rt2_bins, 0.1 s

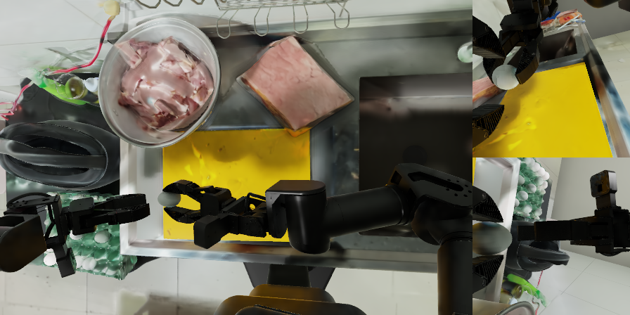R 194 285 372, 9 94 -33, 98 -2 22, 41. L 182 341 392, 13 -85 -51, 19 53 -82, 61. Camera 299 7 1081, -1 16 -99, 1 -99 -16

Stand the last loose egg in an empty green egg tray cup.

0 129 128 128 128 128 127 170 128 128 128 128 128 128 104
